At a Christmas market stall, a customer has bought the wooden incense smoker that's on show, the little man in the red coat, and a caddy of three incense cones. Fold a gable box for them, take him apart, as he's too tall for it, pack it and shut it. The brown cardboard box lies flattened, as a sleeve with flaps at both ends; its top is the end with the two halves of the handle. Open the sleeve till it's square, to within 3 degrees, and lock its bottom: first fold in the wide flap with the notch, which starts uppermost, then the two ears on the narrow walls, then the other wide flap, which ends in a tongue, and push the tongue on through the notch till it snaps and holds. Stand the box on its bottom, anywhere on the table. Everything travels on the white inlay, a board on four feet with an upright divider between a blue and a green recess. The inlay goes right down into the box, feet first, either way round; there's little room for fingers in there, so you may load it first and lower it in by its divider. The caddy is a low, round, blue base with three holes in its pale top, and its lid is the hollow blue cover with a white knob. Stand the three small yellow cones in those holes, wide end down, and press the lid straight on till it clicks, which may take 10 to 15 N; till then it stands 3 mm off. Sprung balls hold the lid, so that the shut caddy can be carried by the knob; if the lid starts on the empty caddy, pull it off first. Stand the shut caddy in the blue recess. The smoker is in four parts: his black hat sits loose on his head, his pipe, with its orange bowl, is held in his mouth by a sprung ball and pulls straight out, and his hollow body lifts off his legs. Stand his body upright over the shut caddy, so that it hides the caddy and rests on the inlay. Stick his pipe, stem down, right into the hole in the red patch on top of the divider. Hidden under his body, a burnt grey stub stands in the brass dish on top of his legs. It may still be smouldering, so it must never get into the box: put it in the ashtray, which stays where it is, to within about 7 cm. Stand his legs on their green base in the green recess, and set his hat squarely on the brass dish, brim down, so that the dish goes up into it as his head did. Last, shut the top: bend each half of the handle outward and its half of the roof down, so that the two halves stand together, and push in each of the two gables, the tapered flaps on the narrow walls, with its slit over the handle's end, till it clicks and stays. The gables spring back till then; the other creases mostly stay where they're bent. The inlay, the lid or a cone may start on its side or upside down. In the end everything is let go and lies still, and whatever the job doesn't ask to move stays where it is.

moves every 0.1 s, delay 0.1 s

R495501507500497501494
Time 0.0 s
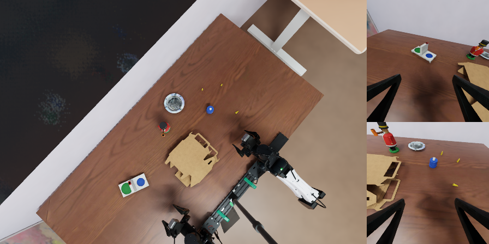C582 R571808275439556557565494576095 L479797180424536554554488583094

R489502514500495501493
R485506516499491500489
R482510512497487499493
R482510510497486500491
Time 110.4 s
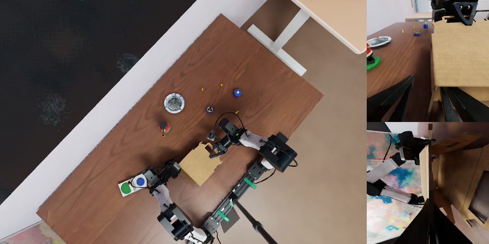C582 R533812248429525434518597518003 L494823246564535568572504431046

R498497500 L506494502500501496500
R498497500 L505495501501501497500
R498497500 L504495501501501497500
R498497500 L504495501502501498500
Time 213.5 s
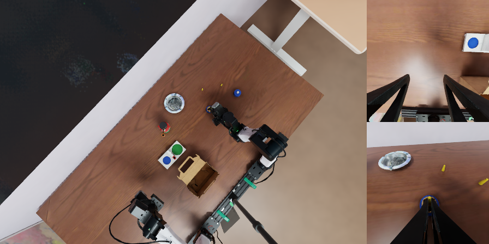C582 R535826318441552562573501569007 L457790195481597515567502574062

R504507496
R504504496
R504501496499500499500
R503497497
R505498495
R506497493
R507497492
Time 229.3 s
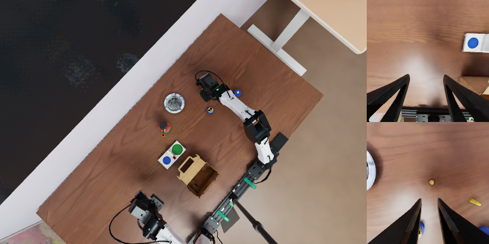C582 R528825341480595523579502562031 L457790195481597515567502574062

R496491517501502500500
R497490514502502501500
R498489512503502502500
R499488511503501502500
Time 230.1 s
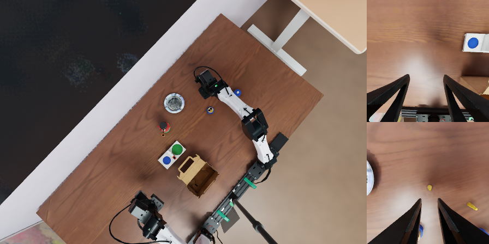C582 R527824344481596522579502561031 L457790195481597515567502574062

R499494504
R498495503
R499497501
R499497501
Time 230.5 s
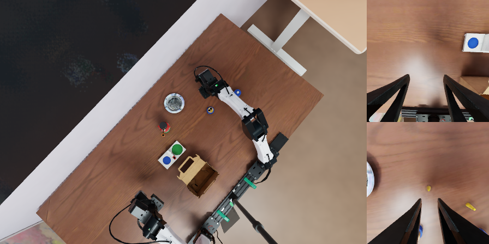C582 R527824345480595523580502561031 L457790195481597515567502574062

R500497500
R500497500
R500498500
R500498500
R500498500
R500498500
R500498500
R500498500
R500498500
R500498500
R500498500
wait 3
R499506501
R498512502
R498517501
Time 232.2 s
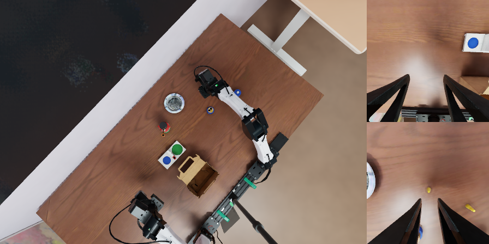C582 R527823346479595525579502561031 L457790195481597515567502574062

R501519498498500498500
R503523496497500497493
R503527495496500497493
R503530495496500496500
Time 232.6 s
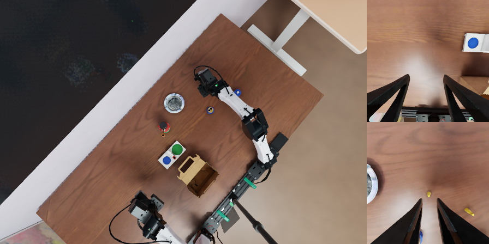C582 R525822348477593528579502561027 L457790195481597515567502574062

R504533494495500496500
R504537494494500496500
R504539493494500495500
R505536492494500495500
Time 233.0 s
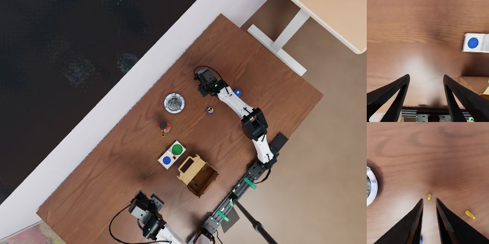C582 R525824349476593528579502561025 L457790195481597515567502574062

R505531493495500496495
R505528493495500496495
R505528492495500496500
R506528491495500496500
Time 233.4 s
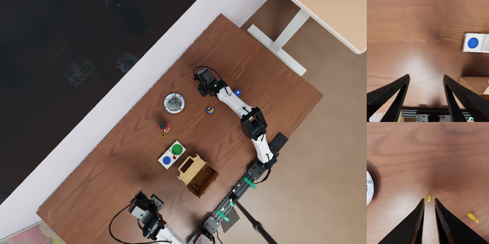C582 R524825349476593528579502561020 L457790195481597515567502574062

R506528491495500496500
R505525492495500496500
R503517495496500497487
R501506497499500499487
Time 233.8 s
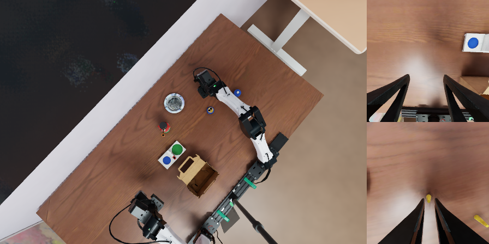C582 R526831347479595525579502561016 L457790195481597515567502574062

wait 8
R500496499
R500493499
R500488499
R500483499502500501500
R500478500
R500474500
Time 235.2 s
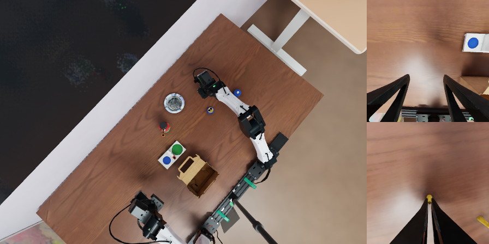C582 R526832347480595524579502561008 L457790195481597515567502574062

R500469498
R499464496503499502500
R503451486501498500500
R507441476499497499500
